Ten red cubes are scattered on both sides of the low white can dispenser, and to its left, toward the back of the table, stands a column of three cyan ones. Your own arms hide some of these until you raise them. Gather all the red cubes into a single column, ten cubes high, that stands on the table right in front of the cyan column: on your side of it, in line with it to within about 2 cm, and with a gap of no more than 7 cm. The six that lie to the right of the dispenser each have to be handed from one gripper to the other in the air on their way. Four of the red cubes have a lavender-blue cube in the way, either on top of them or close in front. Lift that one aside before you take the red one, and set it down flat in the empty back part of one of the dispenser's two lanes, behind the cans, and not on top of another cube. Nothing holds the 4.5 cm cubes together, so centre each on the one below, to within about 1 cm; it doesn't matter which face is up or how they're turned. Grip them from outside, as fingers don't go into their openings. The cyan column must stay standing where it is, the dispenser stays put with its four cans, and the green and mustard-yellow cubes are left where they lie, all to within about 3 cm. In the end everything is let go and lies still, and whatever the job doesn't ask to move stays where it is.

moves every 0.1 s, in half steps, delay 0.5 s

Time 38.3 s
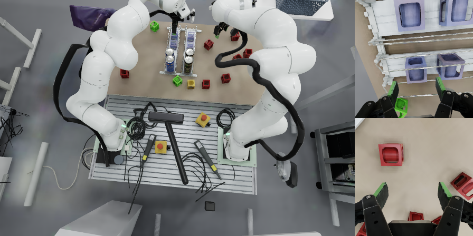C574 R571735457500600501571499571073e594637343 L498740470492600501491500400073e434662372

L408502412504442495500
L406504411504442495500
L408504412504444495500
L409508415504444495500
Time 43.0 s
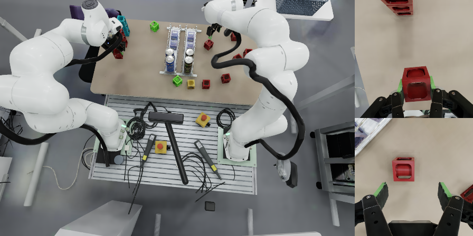C574 R561739458500600499571501571073e591639346 L412731420501600503600499498045e390626307

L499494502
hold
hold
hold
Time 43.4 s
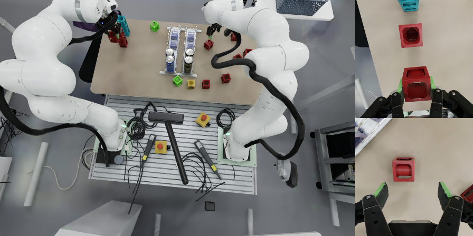C574 R561739458500600499571501571073e591640346 L409719437501600503600500493045e393626319

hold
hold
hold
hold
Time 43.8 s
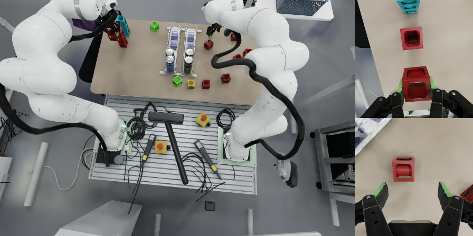C574 R561739458500600499571501571073e591640346 L408718438501600502600500492045e394626321

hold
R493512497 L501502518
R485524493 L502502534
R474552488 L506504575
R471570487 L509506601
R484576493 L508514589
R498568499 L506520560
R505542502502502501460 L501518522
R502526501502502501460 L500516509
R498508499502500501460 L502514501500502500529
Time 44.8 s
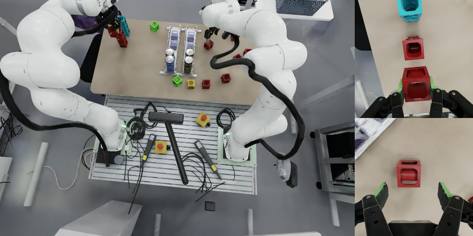C574 R558746456500600499571501571073e590641348 L409718447500600503600500493045e395627327

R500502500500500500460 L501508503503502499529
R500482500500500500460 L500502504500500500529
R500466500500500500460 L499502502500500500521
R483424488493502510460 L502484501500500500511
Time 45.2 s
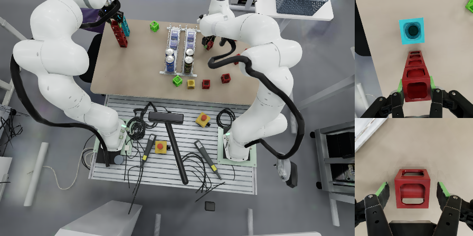C574 R556758455500600499571501570065e589644351 L410722457500600502600500493045e399629339

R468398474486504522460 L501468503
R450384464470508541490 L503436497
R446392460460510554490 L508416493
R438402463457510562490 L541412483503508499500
